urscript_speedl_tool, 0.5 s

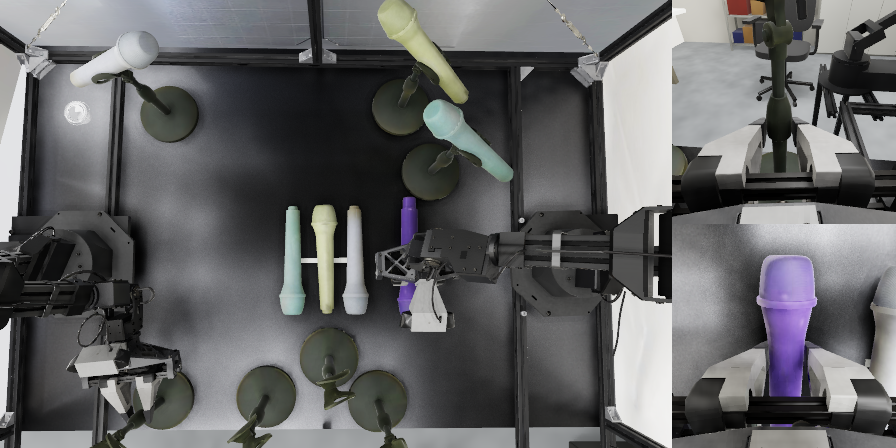R 154 899 -28, -3 98 -22, -100 -3 0, 32. L -326 806 -266, 11 14 -98, -99 0 -11, 24. Camera 927, 1 100 8, 100 -1 0

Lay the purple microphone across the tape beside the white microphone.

speedl(in_tool([-0.001, -0.002, 0.001, 0.00, -0.01, 0.00]), a=5) # right
rq_move(255) # right
speedl(in_tool([-0.001, 0.000, 0.000, 0.00, 0.00, 0.00]), a=5) # left
rq_move(255) # left
